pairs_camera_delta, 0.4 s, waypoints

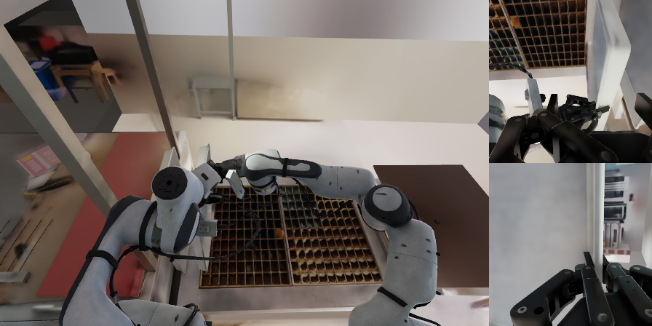R -189 53 1020, -95 22 22, -31 -65 -70, 11. L -139 123 806, 1 25 97, -100 -2 2, 88. Camera 1067, 0 -68 -74

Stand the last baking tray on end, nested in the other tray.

R: position x=-70 y=+5 z=+12 rotation rx=-0.3 ry=-2.0 rz=+1.4 grip=-11 | L: grip=+1
